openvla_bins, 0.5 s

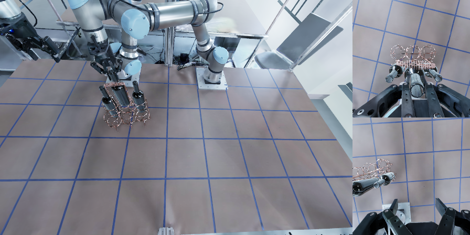R -559 -248 580, -9 50 86, -100 -7 -6, 88. L -310 -200 656, -4 59 81, -96 21 -19, 29. Camera 817, 7 -50 -86

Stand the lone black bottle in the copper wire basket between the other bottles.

128 128 128 128 128 128 255 125 154 172 128 128 128 0
